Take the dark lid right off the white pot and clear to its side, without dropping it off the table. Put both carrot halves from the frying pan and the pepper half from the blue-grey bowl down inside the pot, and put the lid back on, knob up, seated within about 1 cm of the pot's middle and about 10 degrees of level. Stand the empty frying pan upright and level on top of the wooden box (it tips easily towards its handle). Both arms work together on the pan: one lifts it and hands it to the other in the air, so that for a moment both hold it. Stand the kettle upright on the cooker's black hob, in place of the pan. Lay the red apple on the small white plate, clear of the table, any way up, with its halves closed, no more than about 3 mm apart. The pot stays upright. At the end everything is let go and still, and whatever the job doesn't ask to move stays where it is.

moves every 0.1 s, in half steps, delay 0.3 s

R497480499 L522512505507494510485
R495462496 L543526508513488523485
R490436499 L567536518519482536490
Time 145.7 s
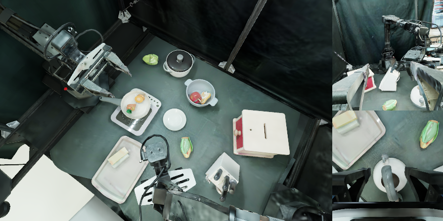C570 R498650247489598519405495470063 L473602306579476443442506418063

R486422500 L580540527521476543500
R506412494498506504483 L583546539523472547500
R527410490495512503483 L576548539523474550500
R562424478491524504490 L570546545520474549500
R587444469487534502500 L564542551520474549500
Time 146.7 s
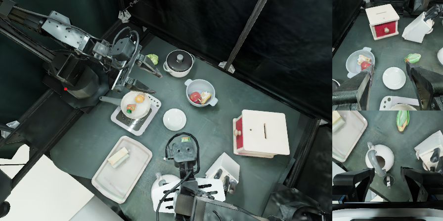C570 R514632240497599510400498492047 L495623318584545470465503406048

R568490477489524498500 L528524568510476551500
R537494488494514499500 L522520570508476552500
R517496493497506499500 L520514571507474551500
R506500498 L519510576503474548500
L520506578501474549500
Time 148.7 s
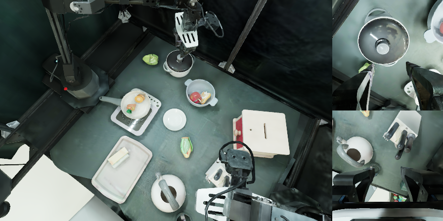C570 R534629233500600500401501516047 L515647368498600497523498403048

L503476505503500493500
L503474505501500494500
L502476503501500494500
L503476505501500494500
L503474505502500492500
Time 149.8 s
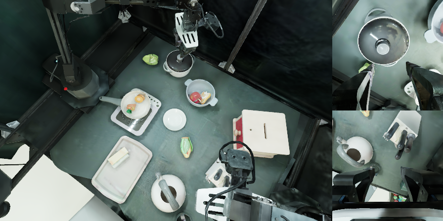C570 R534629233500600500401501516047 L515647368498600498523498403048

L505476504502500492500
L505476504502500492500
L503476505503500493500
L502476503501500494500
L502476503501500494500
L502476503501500494500
L502476503501500494500
L501496509501500494500
L501518516500500493500
L498540518501500494500
L495548522501498494500
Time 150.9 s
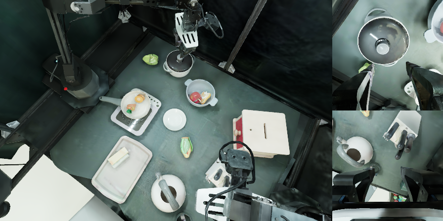C570 R534629233500600500401501516047 L515647368498600497522498403048

L498542518
L497534517
L500526512
L499524510
L500508507
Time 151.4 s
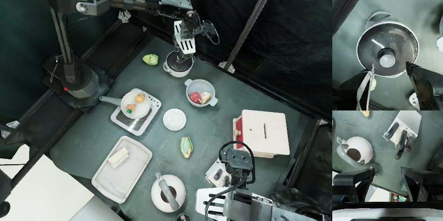C570 R534629233500600500401501516047 L514659370499600497522498403048

L500496507
L501494509502498496460
L498494508502498496460
L497496509502498499465
L495494510502498499476
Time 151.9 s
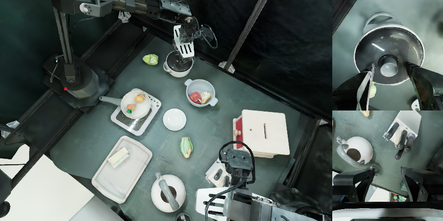C570 R534629233500600500401501516047 L515663370500600497522497402042

L495494508502498499476
L496494505502498499476
L501468509
L507444510
L491418504
L475400495501498494490
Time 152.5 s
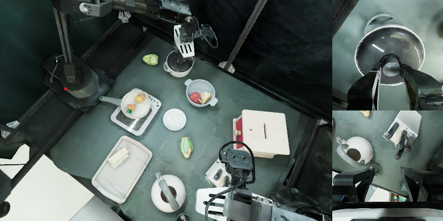C570 R534629233500600500401501516047 L515663370500600498522498402024

L436414479502498489490
L400442465502500492490
L382470458502500492490
L378482453501500494490
L399502459503498493490
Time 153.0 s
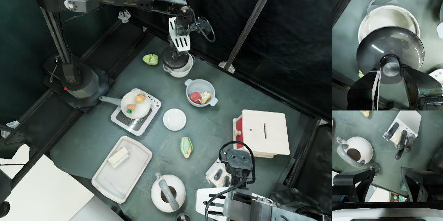C570 R534629233500600500401501516047 L506653369498600497522498403024

L417522468
L443540478
L458552487
L473554491
L481552493
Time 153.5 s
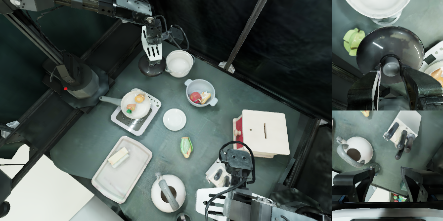C570 R534629233500600500401501516047 L484655360499600498522498403024

L490532495
L494512499
hold
L500496500
L501494502
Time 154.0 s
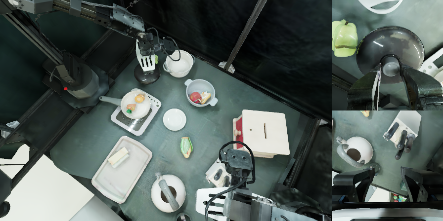C570 R534629233500600500401501516047 L479666358500600498522498402024

L500494500
L500496500
L501494502
L501494502
L498494501
L500494500
L500494500
L500494500
L500494500
L500494500
L500494500
L500494500
L500494500
L498494501
L499494503
L498494501
L498494501
L501494502
L501494502
L501494502
L498512501
L496530501
L497536499
L497536499
L500532500
L500530500
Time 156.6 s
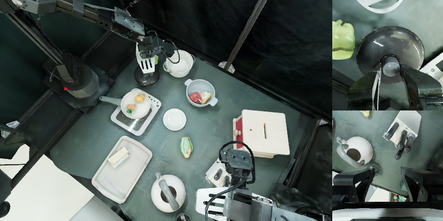C570 R534629233500600500401501516047 L478670358500600498522498402024

L498518501
L498506501
L501500502501500497518
L500500500499500498518
L498500501499500498516
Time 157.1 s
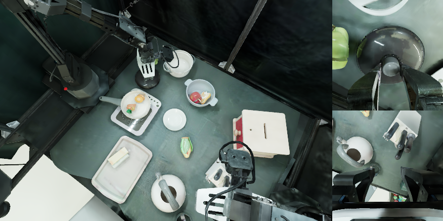C570 R534629233500600500401501516047 L478676358501600498522498402024

hold
hold
L498500497
L498500497
L503474498
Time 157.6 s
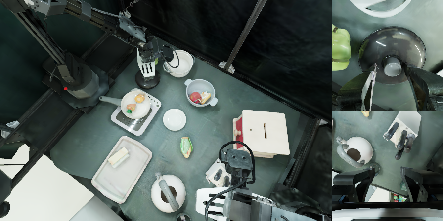C570 R534629233500600500401501516047 L478676358501600499522498402040

L509450499
L510416501
L516390502
L536388493499500498500
L560396482497502499500
L593432468493502504513
L612462460493502507513
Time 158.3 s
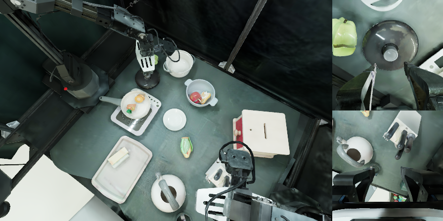C570 R534629233500600500401501516047 L479665358498600498522498403041

L624480455491504508508
L627482453489504509500
L630482453489502509500
L629480456491502508500
L628478455490502507500
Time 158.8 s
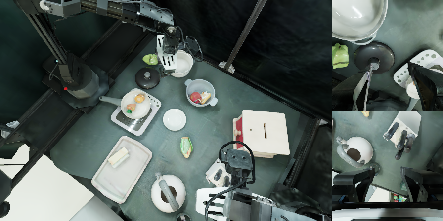C570 R534629233500600500401501516047 L499656351490599493520495402054

L627474453490502507500
L622472453490502507500
L612470455490502507500
L576470470492502503500
L532480476
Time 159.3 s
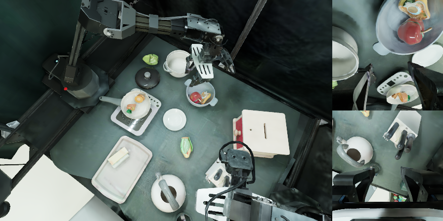C570 R534629233500600500401501516047 L526658341479597486519490402054

L507490478497500495500
L505484485497500492500
L501476490498500494500
L502468496500500493500
L504464499500500493500
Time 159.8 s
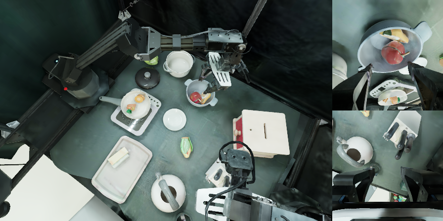C570 R534629233500600500401501516047 L537661335473594482519487403054

L504462499500500493500
L504462499500500493500
L507462500499500491500
L507462500499500491500
L507462500499500491500
L506462498499500491500
L506462498500500493500
L504462499500498493500
L507462500499500491500
L507462500499498491500
L506462498499500491500
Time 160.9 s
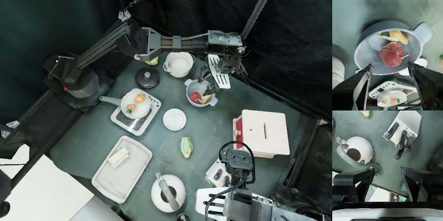C570 R534629233500600500401501516047 L537662334472594482518487403054

L506464501500500493500
L506462501500500493500
L506462498499500491500
L507462500501500490500
L507464500499498491500
L506462498500500493500
L504462499500500493500
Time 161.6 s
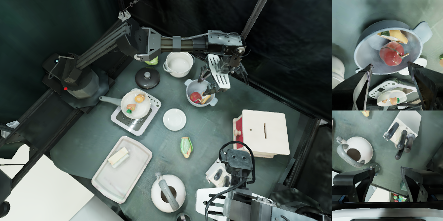C570 R534629233500600500401501516047 L537662334472594482518487403054

L504462499500500493500
L507464500499498491500
L506464501499498491500
L498480497503484493500
L488498496507470496500
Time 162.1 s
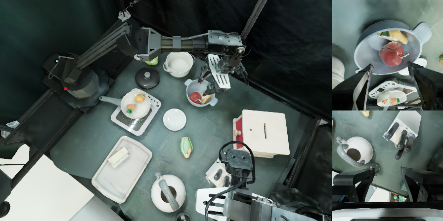C570 R534629233500600500401501516047 L537662334472594482518487403054

L486508493505476492500
L486514490502488489500
L491510489501496490500
L495502489501498490500
L498496489501500490500
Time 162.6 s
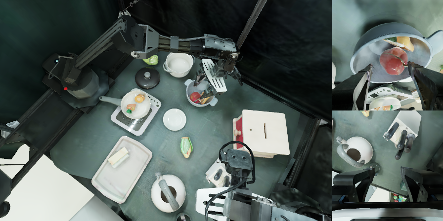C570 R534629233500600500401501516047 L534670333472594481531490405054

L500498493501500490500
L502486496499500491500
L502482499
L502482499499500496460
L502482499501500497460
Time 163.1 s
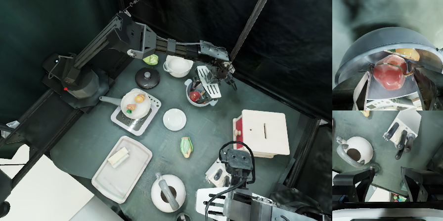C570 R534629233500600500401501516047 L531677331475595481531490406053

L502480499501500497460
L502480499498500497460
L502480499498500497460
L500500500500500500490
hold
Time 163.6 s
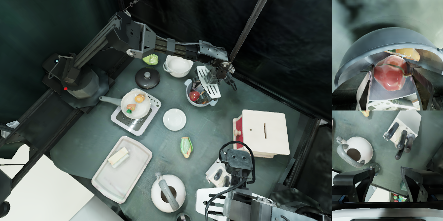C570 R534629233500600500401501516047 L531677331475595481531489406048

L500496500
L500490500
L503488501
L504486502
L503486501
L503486501
L501484502
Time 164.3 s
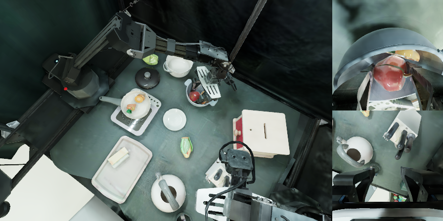C570 R534629233500600500401501516047 L531677331475595481532489406047

L504482502
L504480502
L504480502
L510450501499500496490
L514422500499500491490
L516390499501500490490
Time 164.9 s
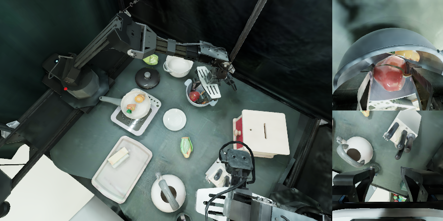C570 R534629233500600500401501516047 L531677331474595481531489406047

L517366501500500488490
L499358484502512482490
L480366465506522472490
L453400435509542463490
L432434418510556457490
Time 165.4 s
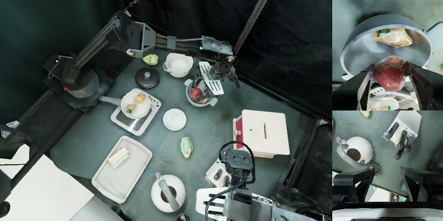C570 R534629233500600500401501516047 L531667331472594481531490405047

L427464414512560456490
L428478423512558456490
L444496443508538468490
L458508458503520479490
L475518476501506487490
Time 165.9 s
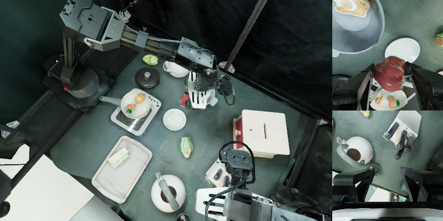C570 R534629233500600500401501516047 L519657316490599495494494400047

L482520483499500491490
L491502489497500492490
L498486494497500492490
L503478498498498494490
L504474499498498494490
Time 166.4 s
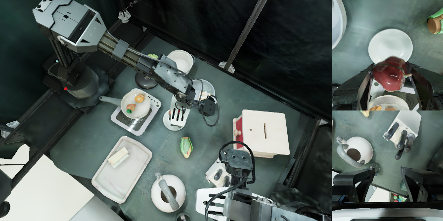C570 R534629233500600500401501516047 L510665308498600499480498402047

L504476499498500494490
L504476499498500494490
L504474499498500494490
L504476499498500494490
L503476498498500494490
L504474499498500494490
L503474498498500494490
L505474497498500494490
L504474499498500494490
L504474499497498492490
L504474499498500494490
L506474498498498494490
L506474501498498494490
L507472500497498492490
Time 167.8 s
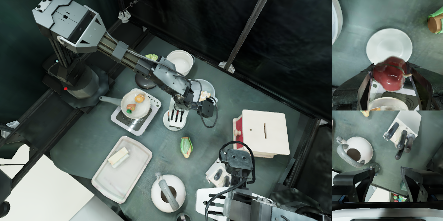C570 R534629233500600500401501516047 L510666308499600499480499402047

L508472497497500492490
L506474498497500492490
L506474498497498492490
L506474498498500494490
L506472498498500494490
L504472499498500494490
L506472498497500492490
L506474498497500492490
L509496499497498492490
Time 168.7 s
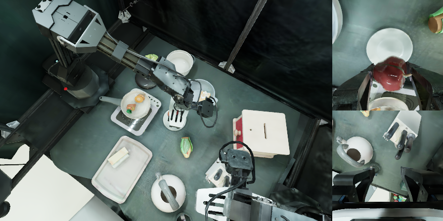C570 R534629233500600500401501516047 L510666308499600499480499402047

L510518501498500494490
L510528501
L505528504
L507522503
L507520503
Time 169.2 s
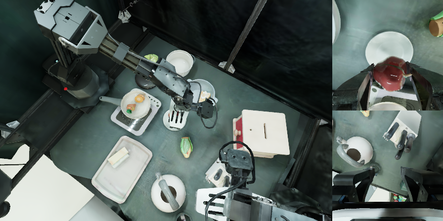C570 R534629233500600500401501516047 L510670307500600498480498402047

L506508501
L504494502
L504486502498498497514
L504484502498498497512
L507484503497498495510
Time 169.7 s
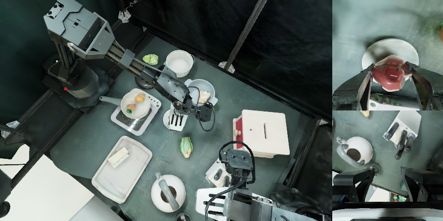C570 R534629233500600500401501516047 L510677307500600499480499402047

L507484503
L507482503
L505482504
L511458502
L516434499
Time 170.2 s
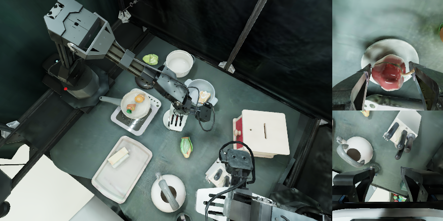C570 R534629233500600500401501516047 L510678307500600498480498402057

L519398500498500494500
L521370499497500492500
L529366507495488489500
L536372519492478488500
L558404541488450486494
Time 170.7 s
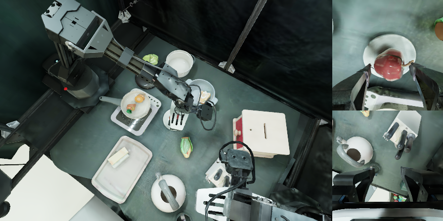C570 R534629233500600500401501516047 L510671307497600499480499402057

L575432556486430485494
L585454568484418487500
L589466571482416488500
L588470569482416488500
L591468570484418487500
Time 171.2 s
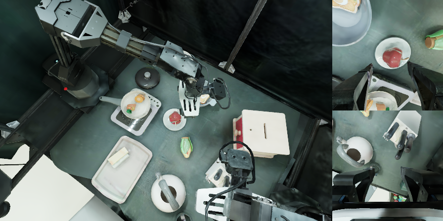C570 R534629233500600500401501516047 L518656313502600494511494401052

L578472564486424485500
L563476564487430487500
L534484556491458487500
L512490552495482489500
L501488535499494491500
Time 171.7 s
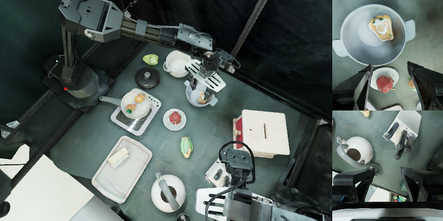C570 R534629233500600500401501516047 L534656326512599488567483427052

L501480521500496493500
L503470508500498493500
L504468507500500493500
L503468505500500493500
L503468505500500493500
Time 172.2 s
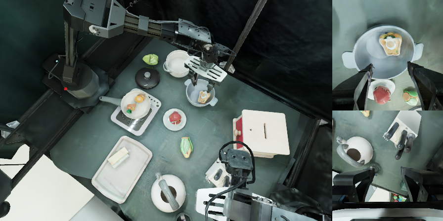C570 R534629233500600500401501516047 L536660333515598487576480438052

L503468505500500493500
L503468505500500493500
L503468505500500493500
L503470505500500493500
L503480505
L502490506
L502494506
L501496504
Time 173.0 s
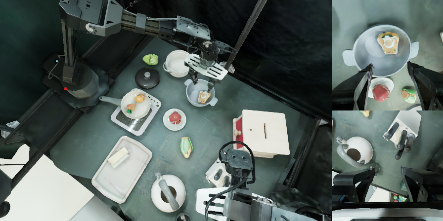C570 R534629233500600500401501516047 L536657333518598487575478437052

L502494503
L501494502
L501494504
L502494503
L502494503
L501494502
L502494503
L502494503
L501494504
L501494504
L502494503
L503508501499478498500
L503522501499458498500
L505542497500460500500
L507556493502472499500
L510564489500486500500
L510568489
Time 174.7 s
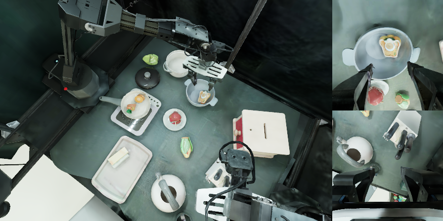C570 R534629233500600500401501516047 L536659334520597489584477450052

L507562493
L506558491
L500550493
L495544496
L489540498
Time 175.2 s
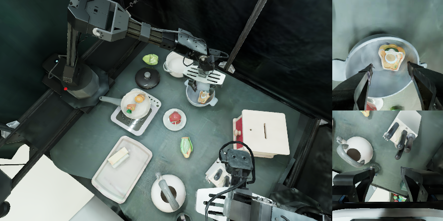C570 R534629233500600500401501516047 L539670333522597491587476458052

L488538500
L490528499
L493518497
L495514496501500502460
L496512498501500502460
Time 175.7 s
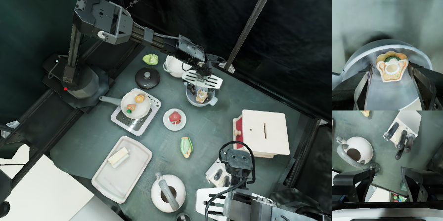C570 R534629233500600500401501516047 L538677332522597491588476458052

L497508499501500502460
L497508499501500502460
L494508499499500503460
L494508499499500503460
L502486499
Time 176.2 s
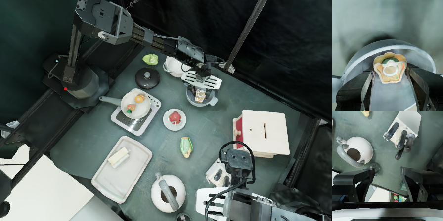C570 R534629233500600500401501516047 L538678332522597491588476458041

L506466498
L508432497
L513402498
L510380501
L508370505
L487396535504518499490
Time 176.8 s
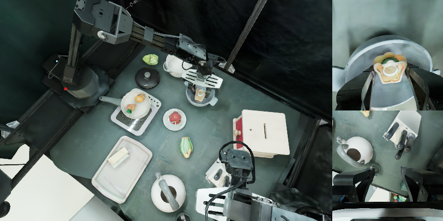C570 R534629233500600500401501516047 L537673332519598491588479458041

L469422566509536503490
L454454597513546508490
L447470613513548508490
L443484614514552510490
L437490613515552512490
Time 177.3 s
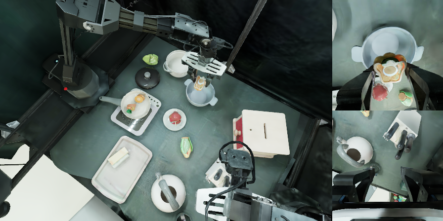C570 R534629233500600500401501516047 L533655338515599491581483443041

L441498593512542511490
L444504579508532509490
L452512558505516504490
L457518545503506501490
L476510525
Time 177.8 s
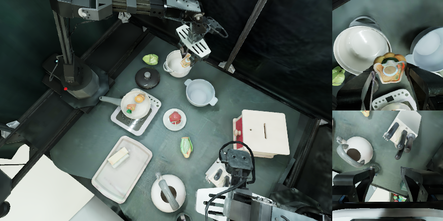C570 R534629233500600500401501516047 L521653361504600497553495416041

L490502514
L499494506
L499494503
L499494503
L499496503
